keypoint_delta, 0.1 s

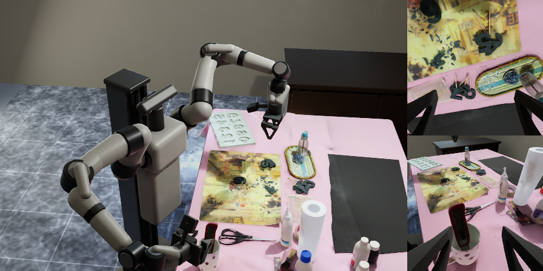R -1 1074 1023, 59 26 77, 80 -1 -60, 57. L 277 1074 1603, 1 100 0, 39 0 92, 89. Base. Camera 1285, 0 56 83, 100 0 0

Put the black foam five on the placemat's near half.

R483484486527501490520500468 L500500500 B500500500
